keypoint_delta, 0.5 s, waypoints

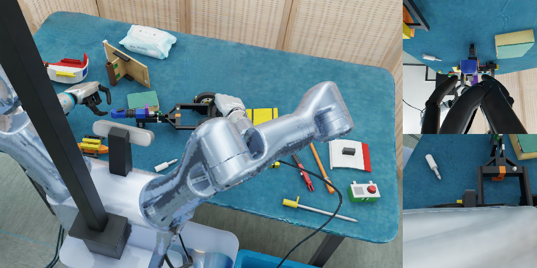R 32 950 751, -68 74 0, -2 -2 100, 13, tips -5 100 108, -24 111 137, -25 80 84, -39 82 69, -57 80 62. L -283 962 812, 83 55 -7, 9 -1 100, 35, tips 28 92 117, 56 120 141, 46 80 85, 53 84 62, 67 80 48. Camera 1058, 1 80 59, 100 -1 0

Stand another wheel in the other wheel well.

R497505504504503509504504482t500500500i500500500 L500500500501500506499500494t500500500i500499500
